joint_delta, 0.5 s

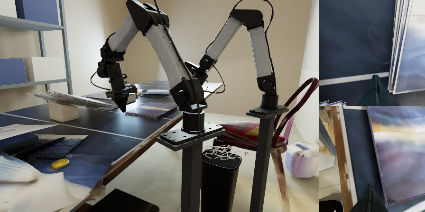R joints 26 105 48 -9 -38 -76, 273 21 21, 1 70 -72, 94 25 25, 0. L joints 8 125 91 -62 8 70, 382 261 19, -9 -15 -98, -87 -47 15, 0. Camera -390 647 230, 78 -59 -23, -60 -80 0

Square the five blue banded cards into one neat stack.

R501514489520500503500 L500503484511504500500
